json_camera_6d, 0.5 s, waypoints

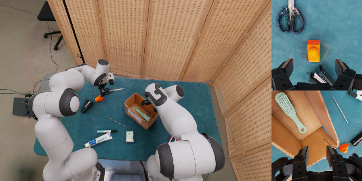R 69 91 1167, -52 27 81, -83 7 -56, 32. L -279 10 1328, -22 59 78, 33 80 -51, 70. Camera 1245, 2 -54 -84
{"right": {"position": [0.069, 0.091, 1.167], "rotation": [0.205, 0.960, -0.190, -0.827, 0.066, -0.558], "gripper": 0.032}, "left": {"position": [-0.279, 0.010, 1.328], "rotation": [0.920, -0.146, 0.365, 0.328, 0.796, -0.509], "gripper": 0.070}}

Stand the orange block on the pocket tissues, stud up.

{"right": {"position": [0.069, 0.091, 1.167], "rotation": [0.204, 0.960, -0.192, -0.828, 0.064, -0.557], "gripper": 0.031}, "left": {"position": [-0.298, 0.057, 1.395], "rotation": [0.924, -0.131, 0.360, 0.313, 0.801, -0.511], "gripper": 0.058}}
